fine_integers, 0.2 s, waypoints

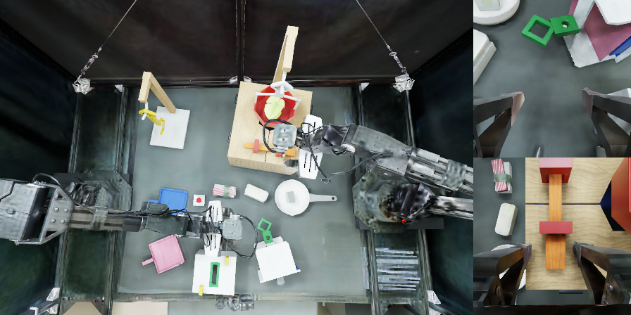R 130 -128 208, 7 42 -91, 99 -17 0, 45. L -89 22 75, -14 -61 -78, -99 5 13, 61. Camera -1 1 881, 17 2 -98, 0 -100 -2
13007,-12781,20773,-21540,-18222,-4727,4468,-8867,2218,7472,17854,-17877,4813,6140

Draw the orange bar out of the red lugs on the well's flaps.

13102,-12862,20544,-21585,-18239,-4536,4408,-8881,2219,7474,17836,-17881,4817,6140
